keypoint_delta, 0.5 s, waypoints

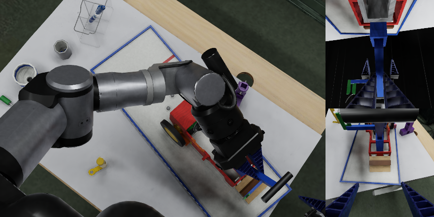R 290 1092 25, -53 62 58, 74 0 68, 89. L 215 1046 108, 51 64 -57, 74 0 67, 14. Camera 1197, 0 97 24, 100 0 0

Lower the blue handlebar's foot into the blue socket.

R501500500496500497502500503 L503500495490500492511500511
